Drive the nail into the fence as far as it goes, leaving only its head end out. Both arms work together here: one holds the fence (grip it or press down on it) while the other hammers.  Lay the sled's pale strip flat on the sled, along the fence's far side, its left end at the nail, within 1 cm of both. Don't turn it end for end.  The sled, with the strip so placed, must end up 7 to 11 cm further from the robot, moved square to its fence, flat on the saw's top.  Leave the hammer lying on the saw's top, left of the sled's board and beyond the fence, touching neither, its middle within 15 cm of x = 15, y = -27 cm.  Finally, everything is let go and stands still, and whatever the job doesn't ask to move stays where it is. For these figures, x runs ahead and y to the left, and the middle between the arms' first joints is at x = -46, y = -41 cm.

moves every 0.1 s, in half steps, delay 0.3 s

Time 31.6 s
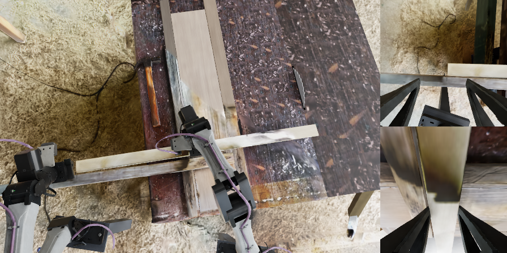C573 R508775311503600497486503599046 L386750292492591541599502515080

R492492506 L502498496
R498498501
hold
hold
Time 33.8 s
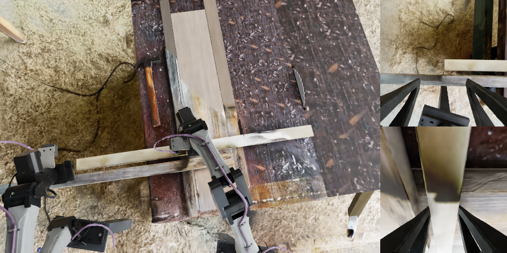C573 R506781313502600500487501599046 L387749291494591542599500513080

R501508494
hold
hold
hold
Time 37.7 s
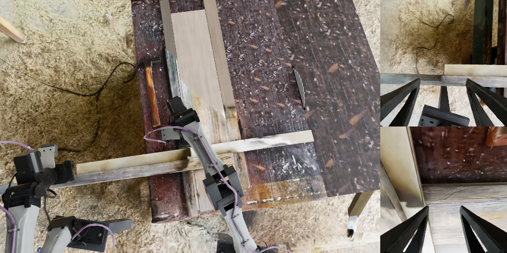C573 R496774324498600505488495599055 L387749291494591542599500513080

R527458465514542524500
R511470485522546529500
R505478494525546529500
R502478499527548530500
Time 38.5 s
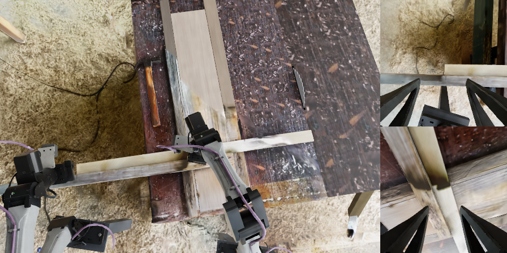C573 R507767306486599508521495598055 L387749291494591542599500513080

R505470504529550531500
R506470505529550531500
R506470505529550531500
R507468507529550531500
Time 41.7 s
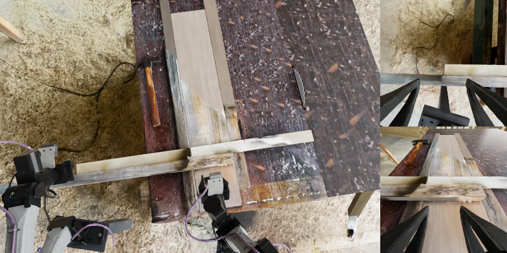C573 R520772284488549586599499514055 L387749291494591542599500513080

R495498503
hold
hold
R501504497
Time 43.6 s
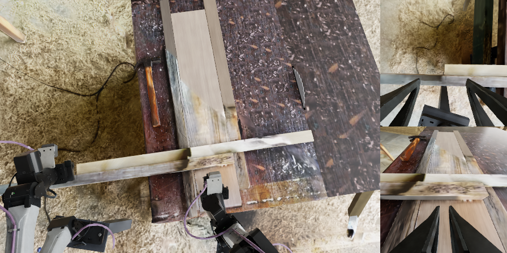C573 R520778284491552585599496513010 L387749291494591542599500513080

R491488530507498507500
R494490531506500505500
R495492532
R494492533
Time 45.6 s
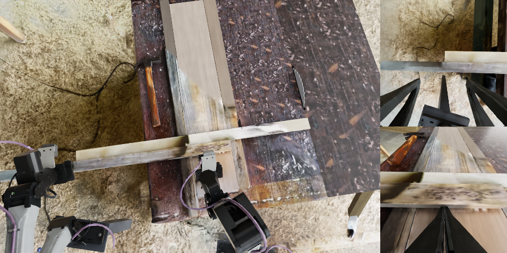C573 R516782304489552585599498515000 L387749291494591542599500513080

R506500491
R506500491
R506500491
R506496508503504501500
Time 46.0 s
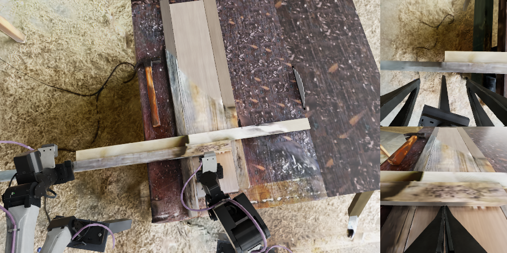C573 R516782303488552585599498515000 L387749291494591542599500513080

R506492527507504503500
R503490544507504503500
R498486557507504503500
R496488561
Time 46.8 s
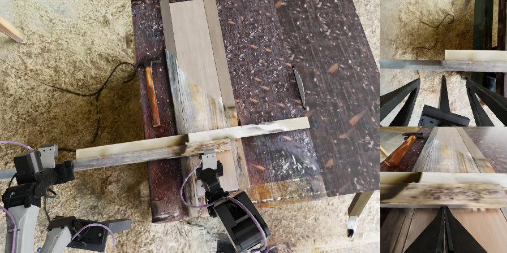C573 R516782308489552585599498514000 L387749291494591542599500513080

R498486533508502504500
R498486533508502504500
R498486533508502504500
R498486533508502504500
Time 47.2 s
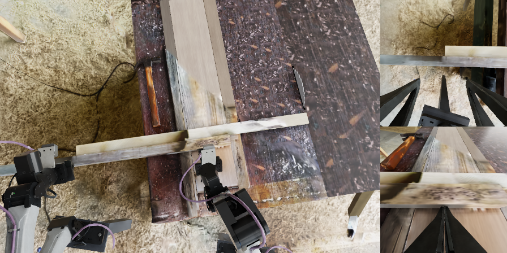C573 R516782310489552585599498514000 L387749291494591542599500513080

R498486533508502504500
R498486533508502504500
R498486533508502504500
R498486533508502504500
R498486533508502504500
R498486533508502504500
R497484541508502504500
R496482551508502504500
R495480559508502504500
R495480564509502503500
R496480554509502503500
R500500500500500500500
R500500500
hold
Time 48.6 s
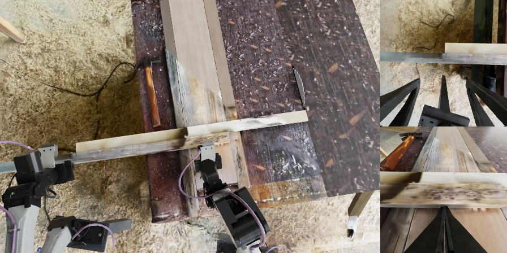C573 R515782313489553584599498514000 L387749291494591542599500513080

hold
R507474468497502499540
R513448433493502500540
R511410434479502497540
R505382461468504500516
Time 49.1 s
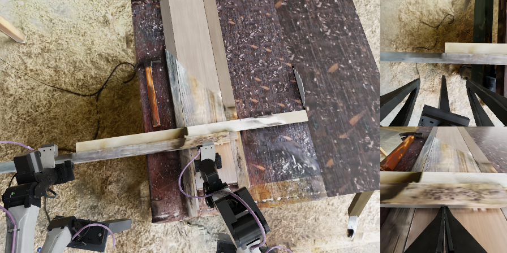C573 R516782312489554584599498514013 L387749291494591542599500513080

R508382476455506494509
R511402466440504490500
R516470453442502489500
R520524448452502489500
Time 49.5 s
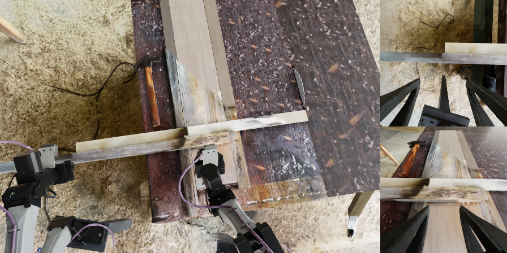C573 R515763306488556582599500515053 L387749291494591542599500513080

R522552451463502492500
R516536470477504494500
R508518487489504498500
R505508497494504502500
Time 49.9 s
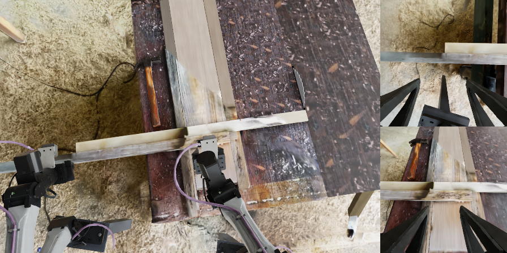C573 R515751304490570571599499515054 L387749291494591542599500513080

hold
R501500504
R498498504
R496496505
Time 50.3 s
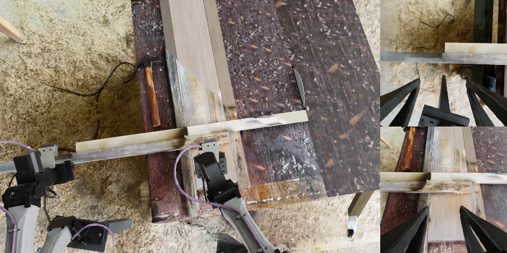C573 R517755301492576565599499514054 L387749291494591542599500513080

R496494505
R496494505
R496494505
R496494505
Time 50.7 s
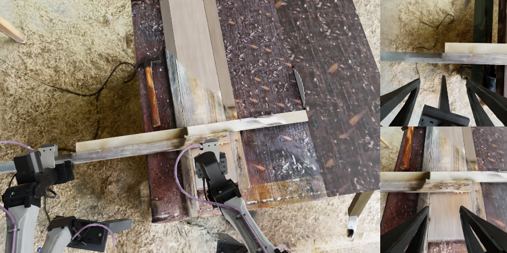C573 R517755301492576564599499513054 L387749291494591542599500513080

R498494504
R498496504
hold
hold
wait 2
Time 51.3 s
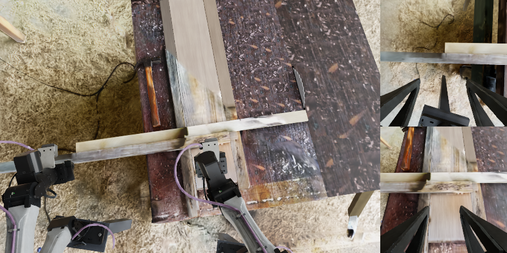C573 R517755301492576565599499513054 L387749291494591542599500513080

hold
hold
hold
hold
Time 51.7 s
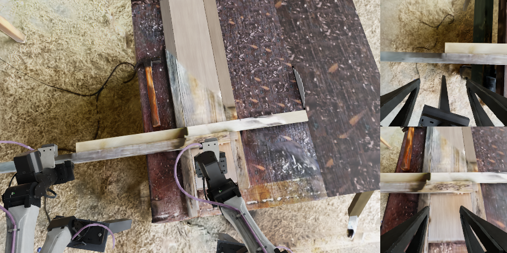C573 R517755301492576565599499513054 L387749291494591542599500513080

hold
hold
hold
hold
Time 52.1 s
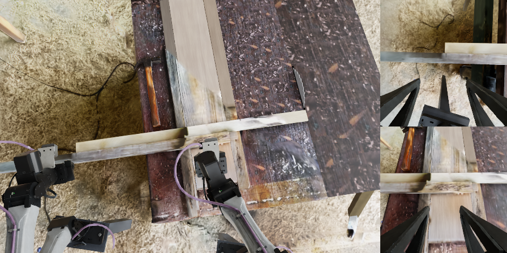C573 R517755301492576565599500513054 L387749291494591542599500513080

hold
hold
hold
hold
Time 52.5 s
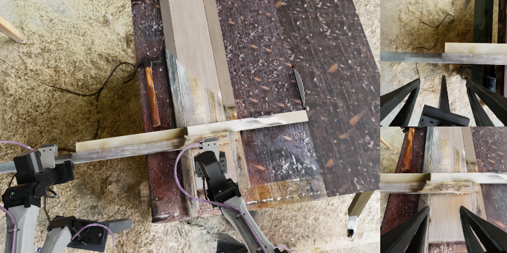C573 R517755301492576565599500513054 L387749291494591542599500513080

done
